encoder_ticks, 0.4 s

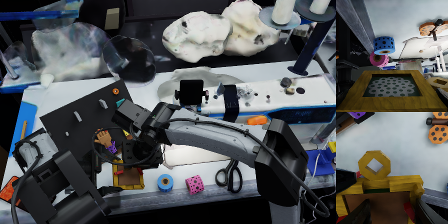R joints 53 111 93 -54 -12 53, 235 161 114, 1 36 -93, 5 -93 -36, 45. L joints 34 96 59 -83 44 -43, 215 210 112, 8 -78 -62, 99 2 10, 82. Camera -95 109 820, 58 -7 -81, -13 -99 0
2656,3310,3101,1435,1914,2646,45,2429,3143,2717,1101,2553,1564,82

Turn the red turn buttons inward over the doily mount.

2663,3306,3096,1458,1900,2647,43,2429,3143,2717,1102,2553,1564,68
